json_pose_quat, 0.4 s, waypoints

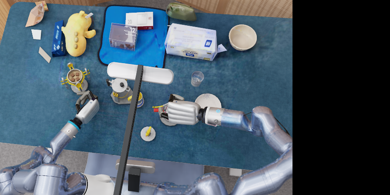R 318 -116 273, 36 7 -93, -21 98 0, 102, tips -21 68 139, -27 163 136, -27 82 75, -44 82 67, -61 88 57. L 394 268 49, 57 33 -76, 52 -85 2, 13, tips 28 97 108, 58 116 132, 54 83 87, 90 89 99, 80 91 59. Camera -82 -48 1505, 32 3 -95, 11 -99 0
{"right": {"position": [0.318, -0.116, 0.273], "rotation": [0.186, -0.103, 0.977, 0.017], "gripper": 0.102, "thumb": [-0.021, 0.068, 0.139], "index": [-0.027, 0.163, 0.136], "middle": [-0.027, 0.082, 0.075], "ring": [-0.044, 0.082, 0.067], "little": [-0.061, 0.088, 0.057]}, "left": {"position": [0.394, 0.268, 0.049], "rotation": [0.086, -0.901, -0.257, -0.339], "gripper": 0.013, "thumb": [0.028, 0.097, 0.108], "index": [0.058, 0.116, 0.132], "middle": [0.054, 0.083, 0.087], "ring": [0.090, 0.089, 0.099], "little": [0.080, 0.091, 0.059]}}

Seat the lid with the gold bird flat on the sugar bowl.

{"right": {"gripper": 0.104, "thumb": [-0.021, 0.069, 0.139], "index": [-0.027, 0.162, 0.137]}, "left": {"position": [0.390, 0.267, 0.049], "gripper": 0.033, "thumb": [0.031, 0.094, 0.113], "index": [0.058, 0.122, 0.133]}}
